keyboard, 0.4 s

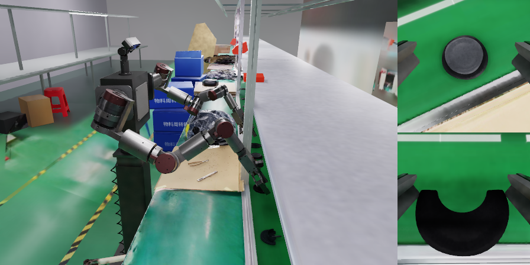R 299 668 1125, 59 81 -6, -11 0 -99, 79. L 325 647 1652, 50 81 -31, -52 0 -86, 82. Camera 754, 0 34 94, 100 0 0

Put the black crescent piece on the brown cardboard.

R> d1 r3 s2 x5
